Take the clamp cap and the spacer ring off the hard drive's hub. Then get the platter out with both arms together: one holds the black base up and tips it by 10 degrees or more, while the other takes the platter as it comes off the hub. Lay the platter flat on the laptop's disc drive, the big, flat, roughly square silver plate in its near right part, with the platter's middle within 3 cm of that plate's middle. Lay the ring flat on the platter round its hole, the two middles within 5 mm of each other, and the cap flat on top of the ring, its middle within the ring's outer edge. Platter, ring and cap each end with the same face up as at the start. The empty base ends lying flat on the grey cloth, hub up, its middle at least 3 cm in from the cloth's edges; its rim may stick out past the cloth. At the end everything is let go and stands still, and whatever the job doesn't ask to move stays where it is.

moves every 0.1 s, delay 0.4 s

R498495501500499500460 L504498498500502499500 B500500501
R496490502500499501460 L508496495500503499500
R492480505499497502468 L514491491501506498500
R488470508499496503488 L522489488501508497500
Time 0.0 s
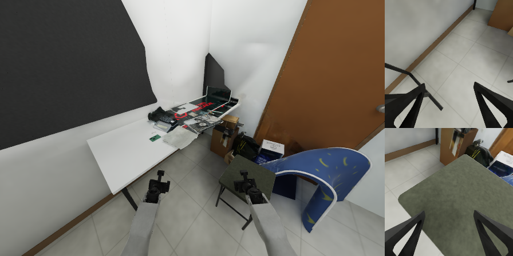C534 R588692360511562578598482500089e579659209 L442695361494565576599514496089e447659210 E500533

R486463511501496502500 L523488485501509497500
R488462511501496502500 L523487484501509496500
R488467509500496502500 L522488485501509496500
R485460510499494503500 L527483483502511496500
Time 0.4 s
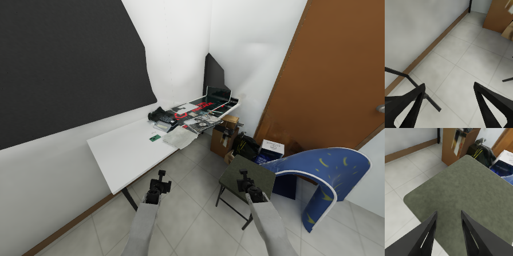C534 R586688360507563577599485503042e579659210 L447692359500564577599512491089e446659208 E500533

R481452512499493504500 L534477481502514495500
R483447513499494503500 L535468482502516494500
R492463511501497501500 L517479490502509497500
R491459510498495501500e608459539 L514477492502509498500
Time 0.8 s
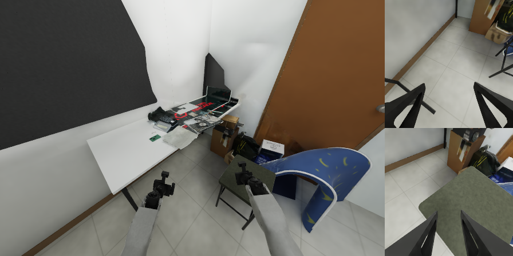C534 R580675364500564577599489509042e582659216 L457686354513562578597507478089e443658203 E500533

R489450511497493502500e611447549 L520468492501512498500
R483435514497491503500e607438560 L524455493501515498500
R485428515495491503500e602430567 L516449500502514500500
R488427515493492503500e595423570 L511447504503513500500
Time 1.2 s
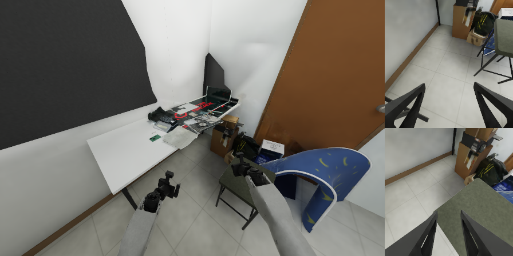C534 R572660369491562578599495515042e593655224 L469675348531558576592501462089e436657200 E500533

R492432513486497501500e587413579 L509446506503513500500e463488534
R497435512480502498500e577403587 L510448505502513500500e463486537
R500437510475505496500e566397592 L508448506502513500500
R502438509469507495500e579349603 L507446507502512500500
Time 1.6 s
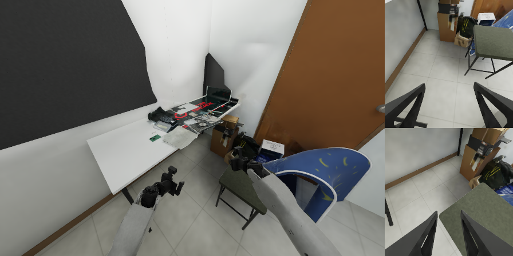C534 R566650372484563576598500521042e612647234 L478659345546556569584498445089e427655206 E500533

R506440507467509494500e581316606 L508453506502511500500
R513441506464511493500e577290606 L507458505502509500500
R523443505461514491500e570275603 L505466504501508500500e476481530
R532441504457517490500e563262599 L507467503501508500500e472477530
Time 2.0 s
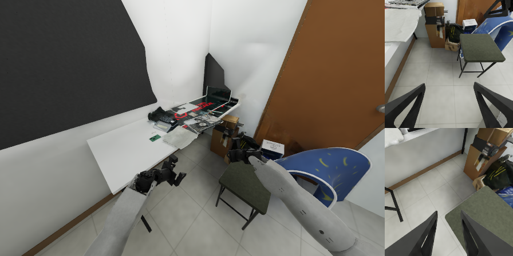C534 R561638375480568571597504524042e625634249 L482638347559553560572498431089e415650219 E500533

R543441505458518490500e557269589 L504465504502509501500
R552451502460521489500e555275578 L495491505502501502500
R561455501462522488500e552283568 L494503502
R568463501465523488500e550297558 L498511497498498501500
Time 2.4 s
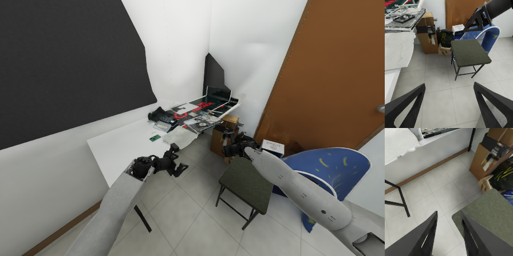C534 R551632377475571566596506529042e631622261 L487622348569551552562497421089e408644232 E500533

R573470501467524488500e547313549 L502504496e489494501
R577477500469524488500e543332541 L500498500e485494507
R580480500471524488500e540345533 L497499501
R581480500473524489500e538355525 L495502502
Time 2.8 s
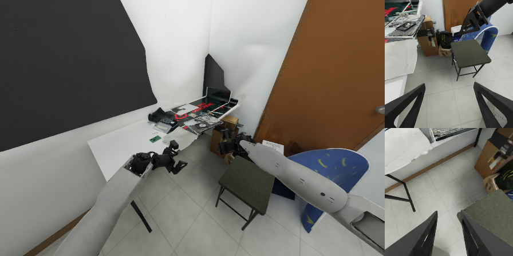C534 R543626377473576559594508533042e633609271 L485619349568552552560501420089e402638235 E500533

R581477501476524490500e535366520
R579476503479523490500e532379514 Le485491504
R576476503482522491500e528394510 Le483489506
R570480503485520492500e525409506 L498500500
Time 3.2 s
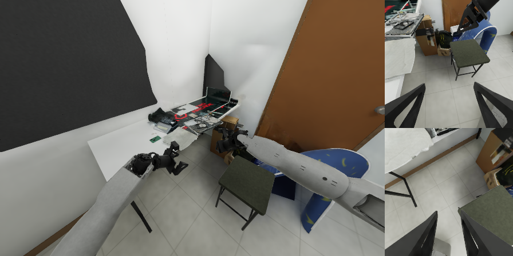C534 R542627377475582552594508532042e637596278 L486619349568552552560500420089e400637235 E500533

R563476503485517494500e519425503 L500485504501503500500
R555476504486516495500e513434502 L505487500500504499500e484469507
R545477505488514495500e508441502 L503489501e483461501
R531475509493509497500e502456502 L499482502500502501500
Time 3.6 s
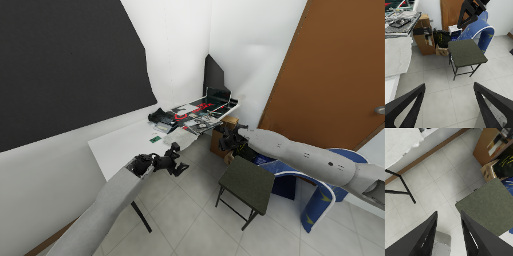C533 R550622379482587547597507525042e643579283 L489618350569552550559499419089e399632238 E500533

R511475509498504499500 L499484502
R500487501497502500500 L501488501
R500491499495499500500 L504477501500504499500e486456508
R498492499495499500500 L504481499499504499500e485455507
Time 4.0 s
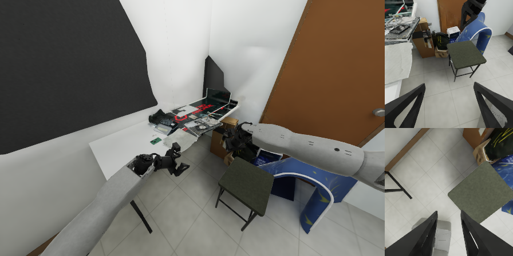C533 R562622380493594534599504510042e643565286 L489616351571551548556500417089e395626239 E500533

R501493500496501500500 L498484502
R499493499497502500500 L494490505
R499496498495503498500e493478504 L498498502e496467494
R500488501495500500500e491477504 L504481501499504499500e495457503
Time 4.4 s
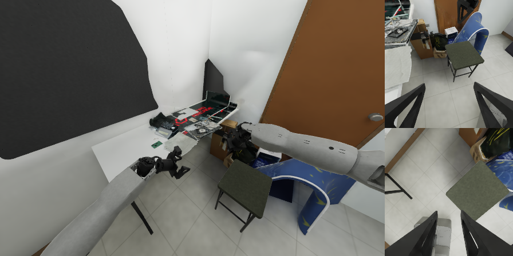C534 R566630379494595531600504507042e643570285 L492625349574551544551499414089e393628238 E500533

R499488501495500500500e490477504 L504480499499504499500e498458502
R500491500495502499500e490475504 L496482507e500462498
R499493499496502498500e490472505 L496494504e503466492
R498493497494504498500e489474505 L499502499e505469491
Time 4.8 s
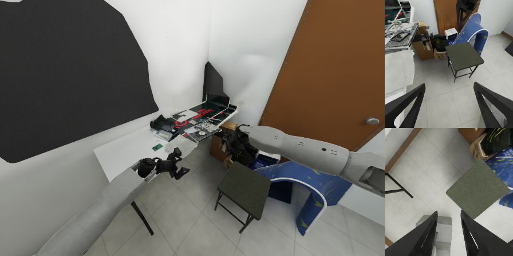C534 R563634380495596527600504505042e638570285 L489628350575551543550500413089e388623240 E500533

R500488501495501500500 L502491500499503500500e504466497
R501488501494501500500e489477503 L501488501e505466498
R500491500495502499500e489476504 L500491503e506468495
R498494497495502498500e488474504 L499498502e507470492
